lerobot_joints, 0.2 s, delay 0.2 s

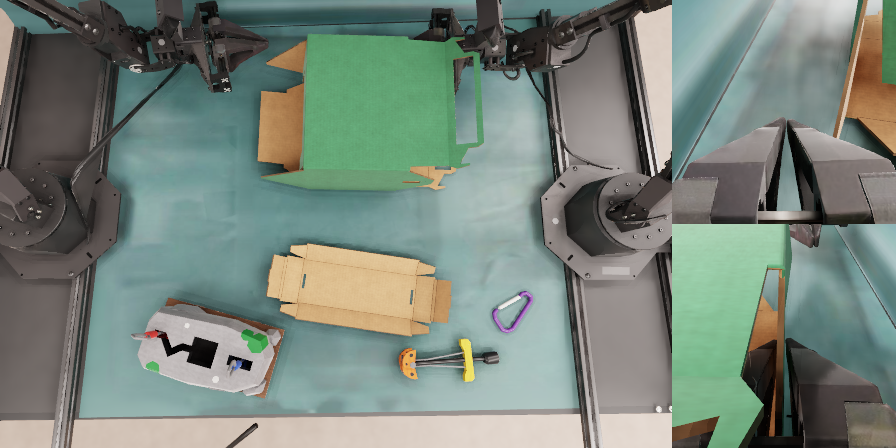R joints -61 31 37 -64 -76 18, 280 -108 74, 0 100 -9, 100 0 3, 2. L joints 64 31 40 56 -73 -15, 314 136 57, 20 -97 -11, -98 -20 1, 0. Camera -137 12 681, 19 -2 -98, 0 -100 2
{"right_j1.pos": -60.9, "right_j2.pos": 31.5, "right_j3.pos": 36.6, "right_j4.pos": -64.3, "right_j5.pos": -76.0, "right_j6.pos": 18.3, "right_grip.pos": 3, "left_j1.pos": 63.9, "left_j2.pos": 30.9, "left_j3.pos": 40.3, "left_j4.pos": 55.9, "left_j5.pos": -72.6, "left_j6.pos": -15.4, "left_grip.pos": 0}

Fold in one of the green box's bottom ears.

{"right_j1.pos": -61.0, "right_j2.pos": 31.7, "right_j3.pos": 36.8, "right_j4.pos": -64.3, "right_j5.pos": -76.1, "right_j6.pos": 18.5, "right_grip.pos": 0, "left_j1.pos": 63.5, "left_j2.pos": 31.0, "left_j3.pos": 39.9, "left_j4.pos": 55.6, "left_j5.pos": -72.7, "left_j6.pos": -15.0, "left_grip.pos": 0}
